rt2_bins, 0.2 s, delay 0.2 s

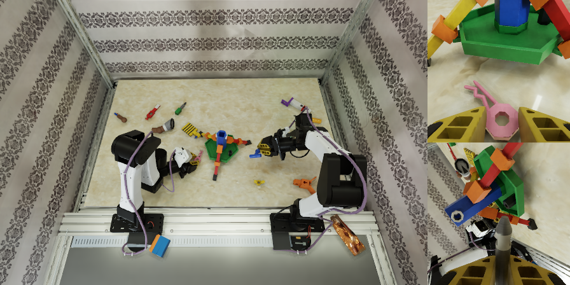R 265 -179 135, 14 86 -48, -58 -33 -75, 9. L 266 95 20, 45 -82 -34, -88 -48 0, 27. Camera -173 -11 966, 49 2 -87, 0 -100 -2

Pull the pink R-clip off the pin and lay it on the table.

0 128 128 128 128 127 128 255 128 128 128 128 128 128 255
